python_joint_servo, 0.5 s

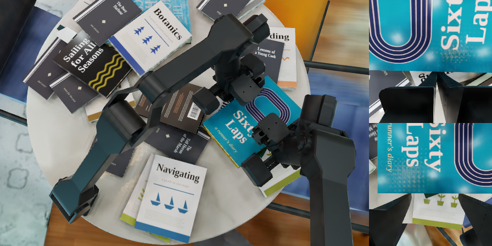R joints 9 98 72 -60 -10 -53, 313 -144 85, 5 18 -98, 89 -45 -3, 80. L joints -23 138 124 -78 20 92, 400 -9 61, -17 -30 -94, -90 43 3, 0. Camera 154 5 771, 19 9 -98, 44 -90 0
right.servo_j([0.164, 1.706, 1.260, -1.042, -0.168, -0.923])
right.gripper.move(0.080)
left.servo_j([-0.409, 2.412, 2.162, -1.365, 0.349, 1.611])
left.gripper.move(0.000)

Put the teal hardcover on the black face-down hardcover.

right.servo_j([0.175, 1.632, 1.297, -1.117, -0.205, -0.923])
left.servo_j([-0.425, 2.343, 2.167, -1.431, 0.368, 1.614])
